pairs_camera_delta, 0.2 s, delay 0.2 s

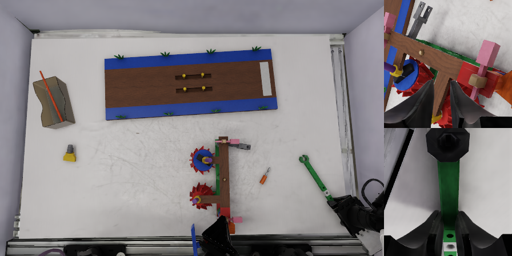R 471 252 800, 8 26 96, -86 50 -6, 13. L 88 252 635, 63 -59 50, 34 79 51, 13. Camera 841, 1 -13 -99

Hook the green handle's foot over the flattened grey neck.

R: position x=-12 y=-1 z=-35 rotation rx=-1.2 ry=-1.4 rz=+0.2 grip=-13 | L: position x=+0 y=+0 z=+0 rotation rx=-0.1 ry=+0.1 rz=+0.0 grip=-1
